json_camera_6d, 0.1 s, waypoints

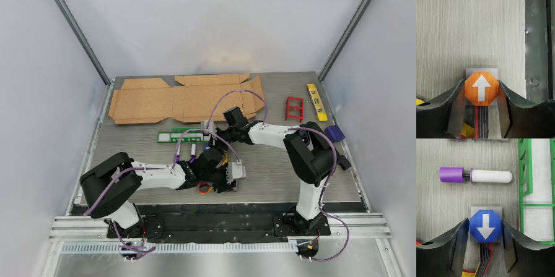R 7 43 914, -80 31 51, -1 -86 52, 38. L 93 177 837, 82 29 50, 1 86 -51, 38. Camera 853, -2 -50 -87
{"right": {"position": [0.007, 0.043, 0.914], "rotation": [-0.597, -0.411, -0.689, -0.006, -0.857, 0.516], "gripper": 0.038}, "left": {"position": [0.093, 0.177, 0.837], "rotation": [0.575, -0.424, -0.700, 0.011, 0.859, -0.511], "gripper": 0.038}}

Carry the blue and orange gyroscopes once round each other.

{"right": {"position": [0.013, 0.023, 0.874], "rotation": [-0.594, -0.407, -0.694, -0.005, -0.861, 0.509], "gripper": 0.000}, "left": {"position": [0.081, 0.151, 0.789], "rotation": [0.576, -0.423, -0.700, 0.010, 0.859, -0.511], "gripper": 0.000}}
